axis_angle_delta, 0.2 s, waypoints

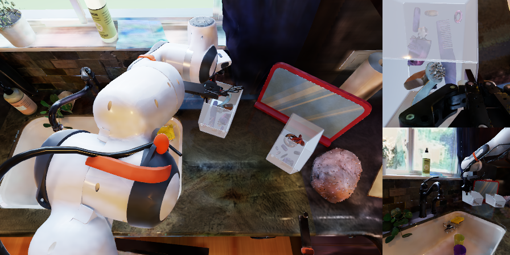R 680 -157 127, -3 -9 -100, 22 97 -10, 4. Camera 165 -171 850, 47 7 -88, 13 -99 -1

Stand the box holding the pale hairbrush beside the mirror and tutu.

position: -2.3 -3.9 0.6; rotation: 0.05 -0.03 -1.00 8.5; gripper: 0.0
